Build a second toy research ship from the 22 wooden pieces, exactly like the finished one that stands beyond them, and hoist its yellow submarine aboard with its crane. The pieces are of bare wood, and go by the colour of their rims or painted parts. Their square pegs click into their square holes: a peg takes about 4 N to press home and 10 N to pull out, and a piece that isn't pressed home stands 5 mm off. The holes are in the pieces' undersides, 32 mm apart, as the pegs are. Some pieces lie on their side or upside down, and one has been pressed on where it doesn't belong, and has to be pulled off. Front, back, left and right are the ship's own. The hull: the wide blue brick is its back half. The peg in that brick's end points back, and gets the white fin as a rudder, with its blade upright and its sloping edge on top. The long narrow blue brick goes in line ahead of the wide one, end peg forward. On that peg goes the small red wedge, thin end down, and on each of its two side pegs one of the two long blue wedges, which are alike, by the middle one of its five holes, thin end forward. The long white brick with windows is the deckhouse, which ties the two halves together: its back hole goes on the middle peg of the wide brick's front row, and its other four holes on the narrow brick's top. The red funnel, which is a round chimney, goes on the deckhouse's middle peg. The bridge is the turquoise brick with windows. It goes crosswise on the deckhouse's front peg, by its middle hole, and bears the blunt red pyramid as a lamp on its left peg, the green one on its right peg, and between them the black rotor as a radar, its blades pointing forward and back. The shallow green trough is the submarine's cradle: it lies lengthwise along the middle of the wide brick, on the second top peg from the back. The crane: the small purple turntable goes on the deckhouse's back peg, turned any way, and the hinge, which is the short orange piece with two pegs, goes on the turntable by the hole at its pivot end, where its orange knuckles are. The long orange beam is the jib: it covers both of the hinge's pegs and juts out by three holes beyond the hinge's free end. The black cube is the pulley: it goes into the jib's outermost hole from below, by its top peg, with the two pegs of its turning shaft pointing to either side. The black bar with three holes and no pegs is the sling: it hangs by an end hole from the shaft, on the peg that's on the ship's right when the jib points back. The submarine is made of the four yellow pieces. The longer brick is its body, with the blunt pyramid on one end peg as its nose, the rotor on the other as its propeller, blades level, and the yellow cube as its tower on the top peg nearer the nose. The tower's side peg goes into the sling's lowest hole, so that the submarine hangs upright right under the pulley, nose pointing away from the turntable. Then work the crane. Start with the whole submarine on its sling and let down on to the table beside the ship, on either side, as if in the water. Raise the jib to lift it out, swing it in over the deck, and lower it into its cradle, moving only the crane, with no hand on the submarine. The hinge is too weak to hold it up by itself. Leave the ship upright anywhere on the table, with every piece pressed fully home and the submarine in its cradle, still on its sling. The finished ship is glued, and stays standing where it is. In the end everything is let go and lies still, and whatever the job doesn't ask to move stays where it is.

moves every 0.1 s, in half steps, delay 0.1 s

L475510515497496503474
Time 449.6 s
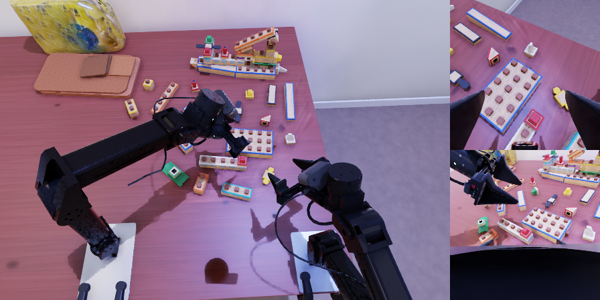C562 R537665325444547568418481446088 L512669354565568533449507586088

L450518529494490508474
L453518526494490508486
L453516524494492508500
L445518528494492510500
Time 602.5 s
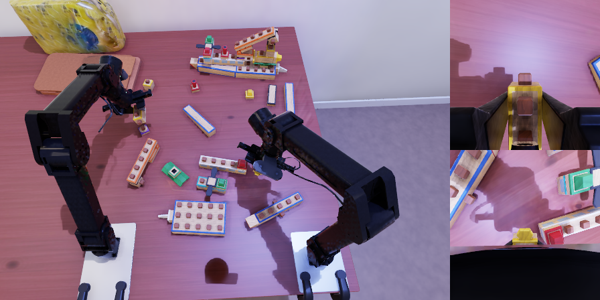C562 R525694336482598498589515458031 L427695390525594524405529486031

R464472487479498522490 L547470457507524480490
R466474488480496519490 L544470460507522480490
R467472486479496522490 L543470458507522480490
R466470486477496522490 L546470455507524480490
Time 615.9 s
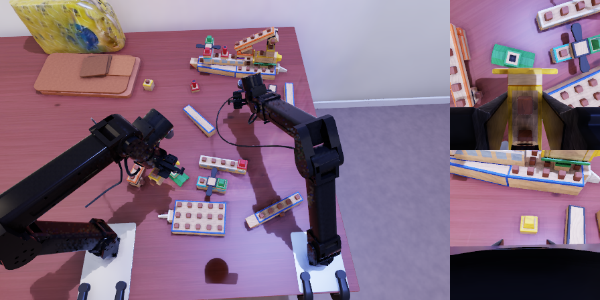C562 R523703413494572569400499493061 L458675329513598517411504546031

R506508517504510499500
R507508519503510497500
R506506517503508497500
R505500513504506499500
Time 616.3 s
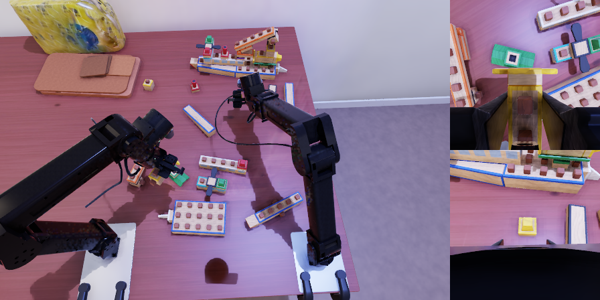C562 R523704415497572569400500496061 L458675329513598517411504546031

R506498509504506499500
R506498507
R506500507
R506498507
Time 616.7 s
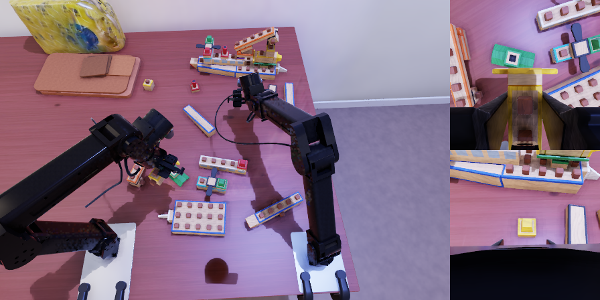C562 R523704415498572569400500497061 L458675329513598517411504546031

R504498507
R501498506
hold
hold
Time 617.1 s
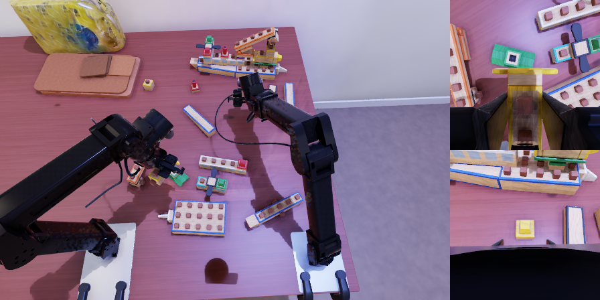C562 R524704416499571570400500499061 L458675329513598517411504546031

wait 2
R499512513
R500522523
R501524520
R502520518
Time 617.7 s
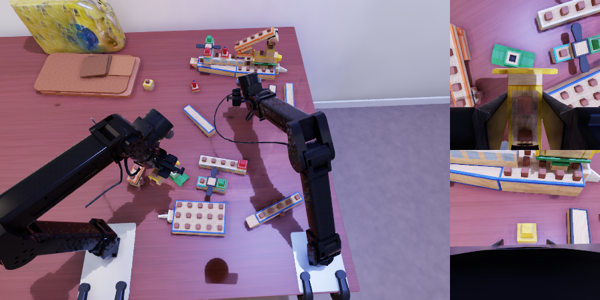C562 R523707419499571570400500499061 L458675329513598517411504546031

R502514518
R501514514
R501512512
R501510510
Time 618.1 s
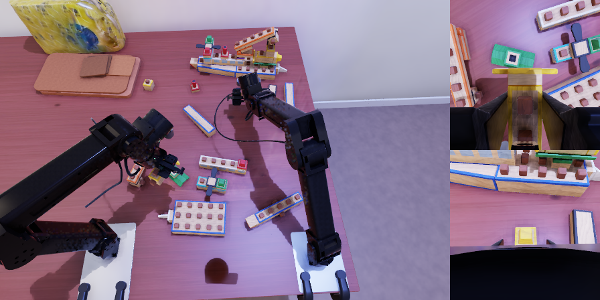C562 R523710422500571571400500500061 L458675329513598517411504546031

R500510508
R499510511
R500510508
R501508504
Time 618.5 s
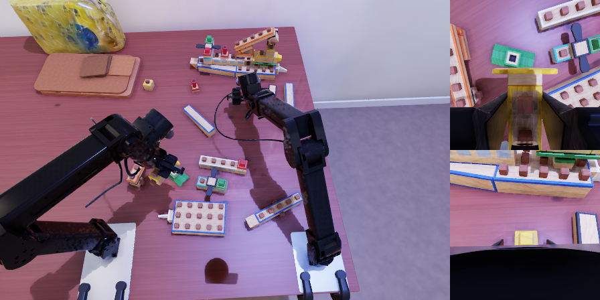C562 R523711424500571571400500499061 L458675329513598517411504546031

R500504502
R500502500500498500460
R500502500500498500460
R500502500498498500460
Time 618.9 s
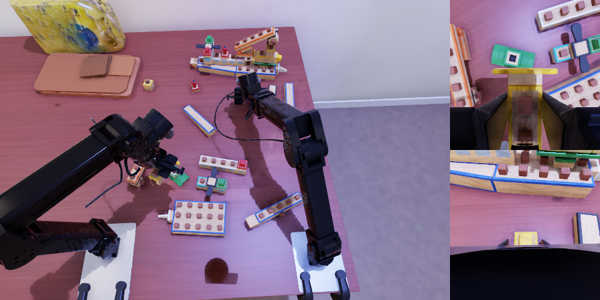C562 R523712424500570571400500500031 L458675329513598517411504546031

R500502498498498500469
R501502498498498499469
R502502500500500498469
hold
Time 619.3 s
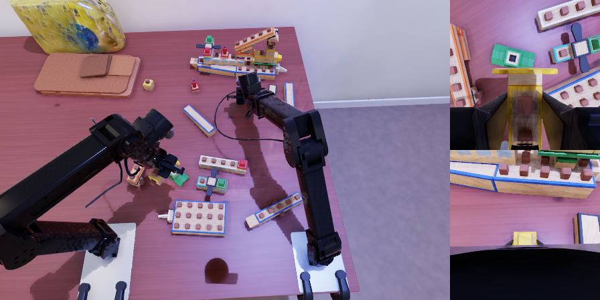C562 R523712424499571571400500499031 L458675329513598517411504546031

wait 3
R500472498 L506504500493500498490
R498442499500498498490 L515506500486500493490
R490430478502488491490 L522512498477500489490
R483428459503478487490 L526512497474502486490
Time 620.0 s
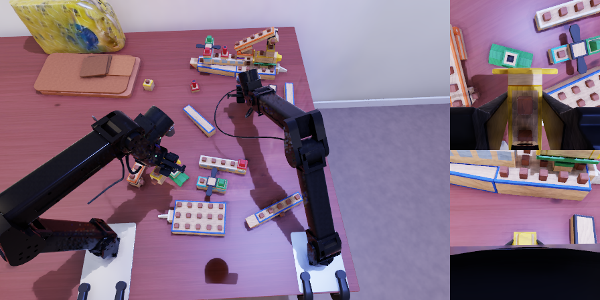C562 R524705423500571570400503497031 L460676329516598510411510544031

R480450453500476485490 L524512496476502487490
R476462446500476485490 L524510496476502487490
R477464440500476485490 L526510496474500488490
R477458440502476485490 L526510496474500488490
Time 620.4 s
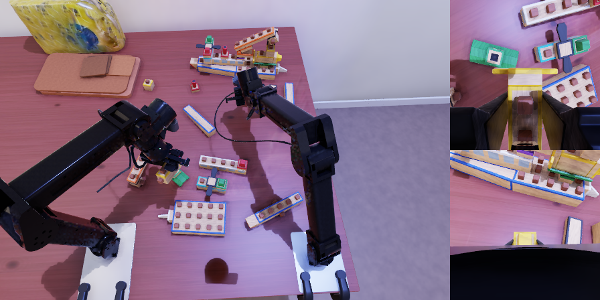C562 R521698412497573569402513482031 L464678330523597496411523540031

R477454440502476485490 L526512496474502486490
R478458437502476483490 L526510496474502486490
R480460439502476483490 L526510496474500486490
R480460437502476485490 L528510495474500486490
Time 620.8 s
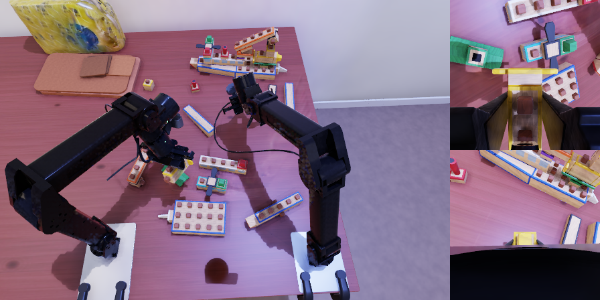C562 R516691400494573568408523467031 L468680330531593482413535535031

R479458435502476485490 L528510495474500486490
R480458439502476485490 L525508494474502486490
R480460439502476483490 L525508494474502486490
R481462435502476483490 L527508493471500485490
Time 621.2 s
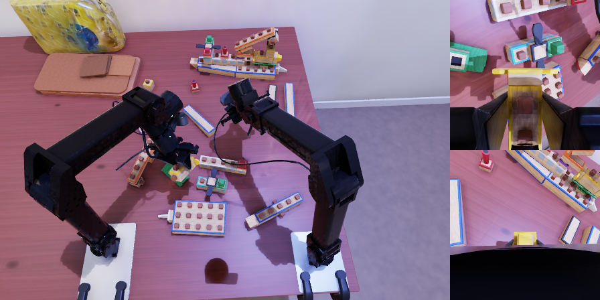C562 R513684388490574567417532453031 L473682331538587469416546529031

R484462436502478483490 L527508493471500485490
R482460437500478485490 L525506494473500484490
R481460435500476484490 L525506494473500484490
R481462435500476484490 L525506494472500487490
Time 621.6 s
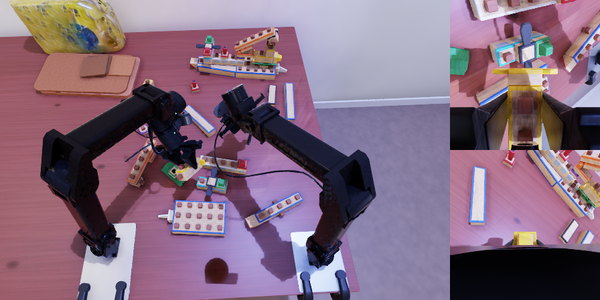C562 R509678376489575565429540442031 L477684331545578457420557520031

R483464434500478484490 L527506493472500487490
R483462432500478485490 L527506493471500485490
R484462436502478485490 L525506494471498485490
R484460436502476485490 L515502494481498488490
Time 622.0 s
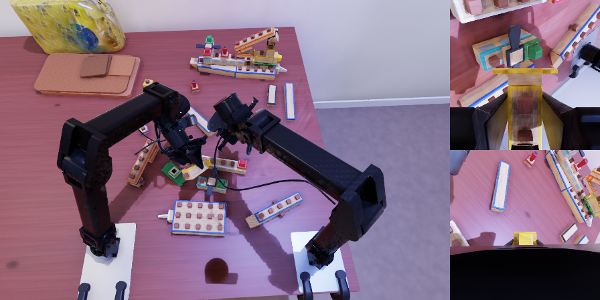C562 R505672363487577563444547432031 L482686332551567446424565510031

R483458434500476485490 L507496494488500495490
R484458436500478485490 L504494493493500496490
R484460436500478485490 L504498493493500498490
R485462434500478485490 L502498493493500498490
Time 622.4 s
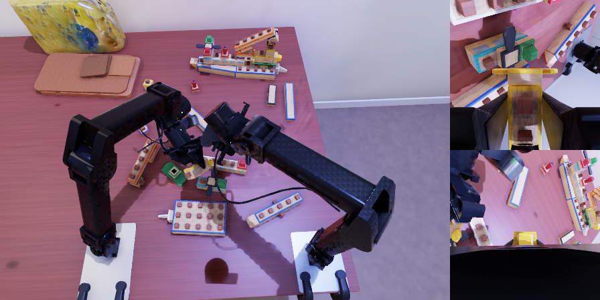C562 R502665351486578561460552424031 L482685332552565445426566509031

R485462434500478485490 L502498491493500498490
R483462434502476485490 L502498493
R483464432502476483490 L501500496
R485468440500478485490
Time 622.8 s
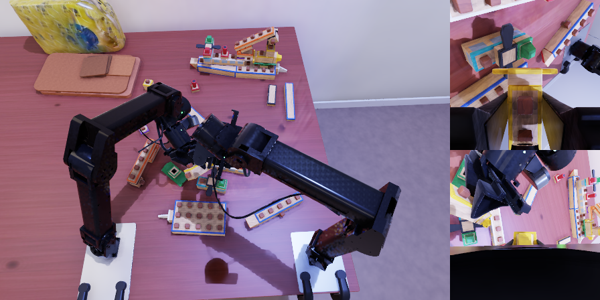C562 R497659338485579559479555420031 L483685331552564443426567507031

R477480442500478484490
R466492440499474480490
R472498454499480486490
R468508465500480485490
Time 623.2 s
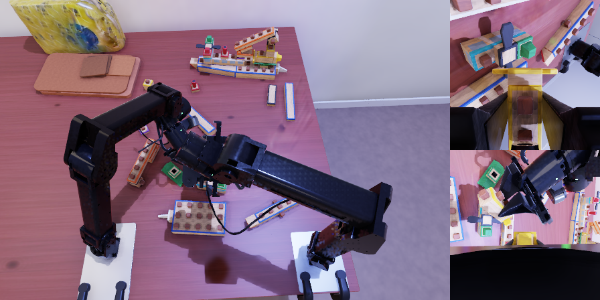C562 R491657328485582556498556417031 L483685331552563443426567507031

R454518466500478485490
R455520468501478487490
R456524474499478488490
R449528478501478487490
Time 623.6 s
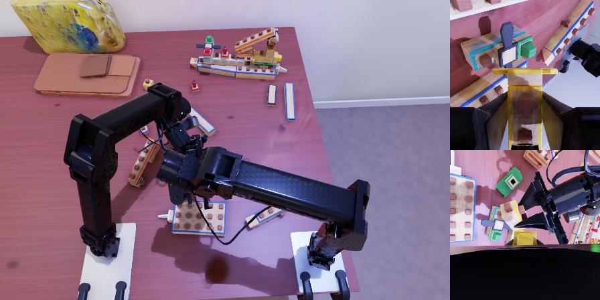C562 R483662323486583554515556418031 L483685331552563443426567507031

R444534475500478485490
R449532478499478488490
R459524484499482490490
R464520487500484494490
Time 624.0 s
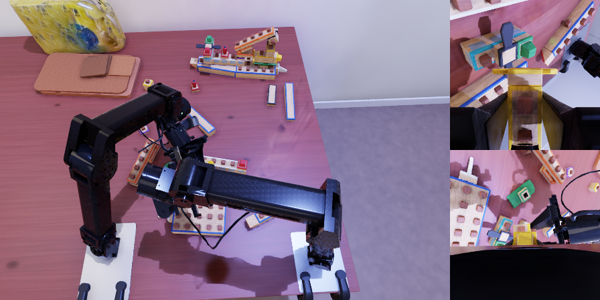C562 R474669319488585552531553421031 L483685331552563443426567507031

R470516487499486494490
R477510489499490496490
R491508496498494499490
R503508503
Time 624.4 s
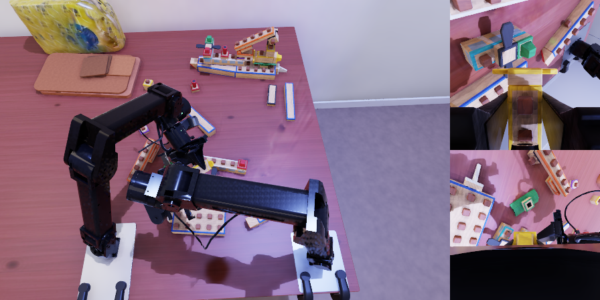C562 R469672318488585551539552424031 L483685331552563443426567507031

R506508507
R506502507499498502490
R505500505
R505502505
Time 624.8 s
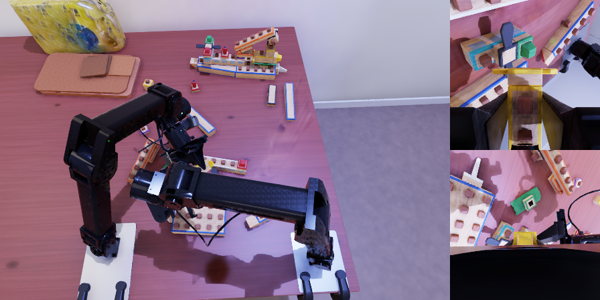C562 R471674320489585551540551424031 L483685331552563443426567507031

R503500503
hold
R499494496
R499494496
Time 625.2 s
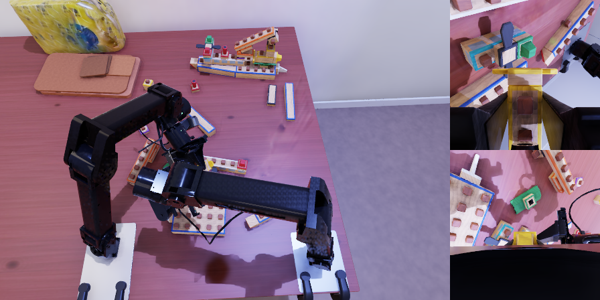C562 R471675320488585551540551424031 L483685331552563443426567507031

R499494496
R500496498
hold
hold
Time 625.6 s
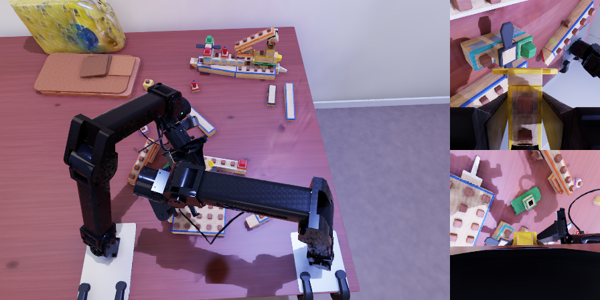C562 R471675320487585551540551424031 L483685331552563443426567507031

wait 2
R500500500500498500490
hold
R503502503
R503504505
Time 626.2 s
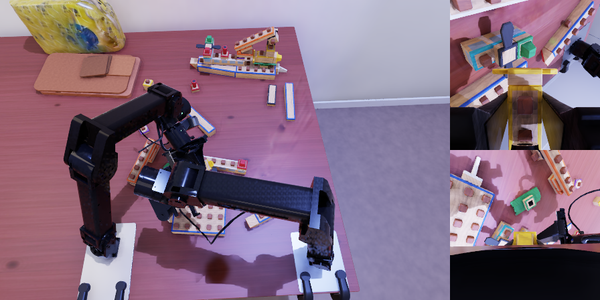C562 R472675320487585550540551424031 L483685331552563443426567507031

R503504505
R503504505
R503504505
R503504505
